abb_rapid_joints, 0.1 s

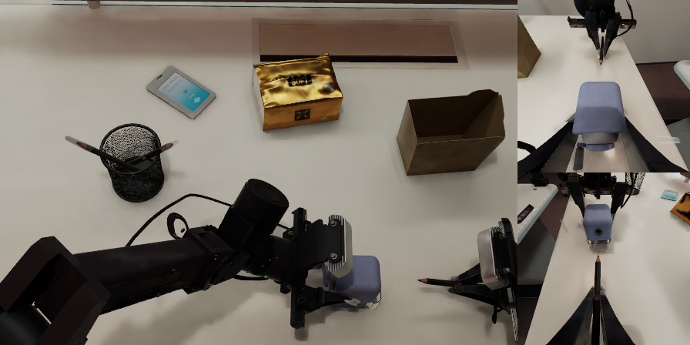R joints -21 123 81 -75 -51 -124, 333 -291 49, 1 82 -57, 100 -2 -1, 6. L joints -40 125 78 6 41 32, 333 -127 49, -1 -87 -49, -100 0 2, 57. Camera 27 4 866, 50 0 -87, 5 -100 3
T_ROB_R: MoveAbsJ [-21.3,123.0,81.0,-74.6,-51.3,-124.2], vmax, fine, tool0;
T_ROB_R: g_MoveTo 6.1;
T_ROB_L: MoveAbsJ [-40.0,124.7,77.9,5.7,41.1,32.1], vmax, fine, tool0;
T_ROB_L: g_MoveTo 57.0;

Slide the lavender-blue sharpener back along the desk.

T_ROB_R: g_MoveTo 0.0;
T_ROB_L: MoveAbsJ [-40.0,124.0,78.0,5.3,40.9,32.2], vmax, fine, tool0;
T_ROB_L: g_MoveTo 48.1;
